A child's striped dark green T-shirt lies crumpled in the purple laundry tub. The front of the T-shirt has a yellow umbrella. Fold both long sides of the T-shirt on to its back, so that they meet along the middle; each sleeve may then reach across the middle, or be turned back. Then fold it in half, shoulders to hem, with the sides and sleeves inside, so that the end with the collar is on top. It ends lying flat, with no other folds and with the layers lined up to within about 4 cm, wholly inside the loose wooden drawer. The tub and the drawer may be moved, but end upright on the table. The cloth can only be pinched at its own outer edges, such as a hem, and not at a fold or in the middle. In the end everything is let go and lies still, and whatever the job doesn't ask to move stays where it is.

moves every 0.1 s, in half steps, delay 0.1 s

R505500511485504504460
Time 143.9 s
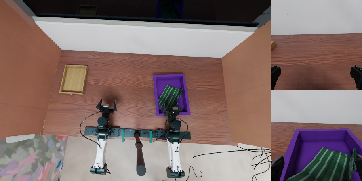C575 R571749291500511599600496500097 L447750296506514599600503494096

R511500520470510508460
R515486527462514513462
R518462530468518515480
R519460532469520517490
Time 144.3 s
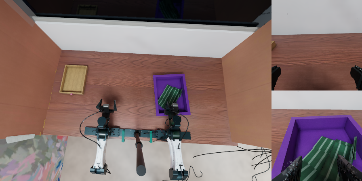C575 R572753294503532595600498498044 L447750296506514599600503494096

R518464534467520516500
R519464535467522516500
R518462537469522517500
R520464538470522516500
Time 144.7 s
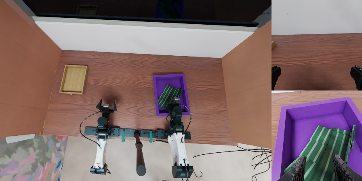C575 R574753298507556582599503489039 L447750296506514599600503494096

R520464538470522516500
R522468539470524516500
R520470541470524516500
R519474540471524514500
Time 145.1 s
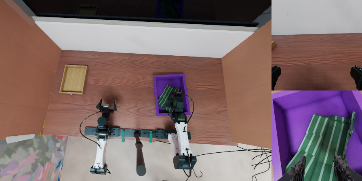C575 R576753301509577563598505479039 L447750296506514599600503494096

R519474540471522514500
R519480542471522514500
R519486547470522516500
R520502552468522515500
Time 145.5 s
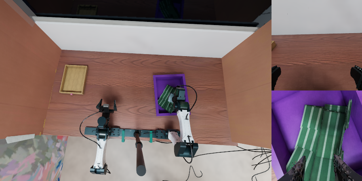C575 R579753305510591541595504468039 L447750296506514599600503494096

R519514557468520515500
R519526554470520516500
R516526547475518515500
R510522541480516511500
